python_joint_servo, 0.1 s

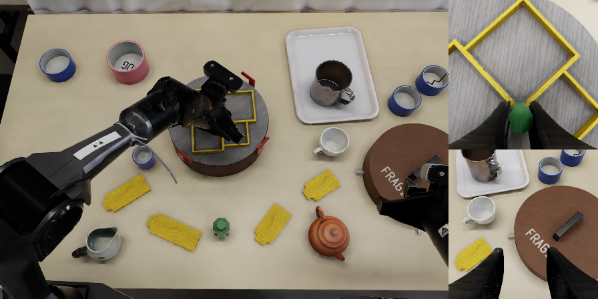R joints -6 35 -35 -1 49 1, 198 -316 238, 70 -8 -71, -9 -100 2, 36. L joints -36 114 -82 -5 39 8, 377 15 107, 32 -27 -91, -63 -77 0, 17. Camera 8 -16 849, 37 3 -93, 3 -100 -1
right.servo_j([-0.099, 0.609, -0.613, -0.014, 0.853, 0.014])
right.gripper.move(0.036)
left.servo_j([-0.635, 1.990, -1.423, -0.094, 0.676, 0.132])
left.gripper.move(0.017)

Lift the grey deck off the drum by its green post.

left.servo_j([-0.633, 1.963, -1.468, -0.088, 0.749, 0.124])
left.gripper.move(0.004)
